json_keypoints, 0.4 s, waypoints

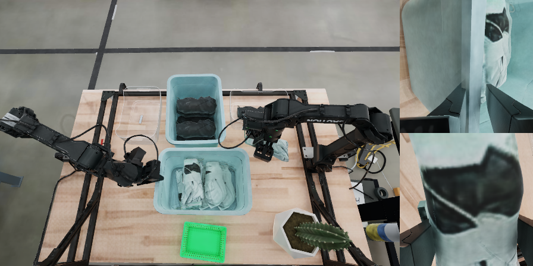R 56 -239 141, 3 -7 -100, 90 -42 6, 58. L -88 159 174, 0 -70 -72, 0 -72 70, 15. Camera -260 7 934, 41 1 -91, 0 -100 -1
{"right": {"points": [52.3, -230.0, 260.4, 20.5, -222.3, 138.5, 91.3, -255.5, 143.1]}, "left": {"points": [-87.4, 242.5, 260.5, -87.9, 146.2, 186.7, -87.9, 171.7, 162.0]}}

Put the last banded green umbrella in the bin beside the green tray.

{"right": {"points": [17.2, -202.2, 337.0, -2.8, -176.4, 220.0, 21.7, -204.5, 215.7]}, "left": {"points": [-87.4, 242.5, 260.6, -87.9, 151.8, 181.3, -87.9, 166.2, 167.4]}}
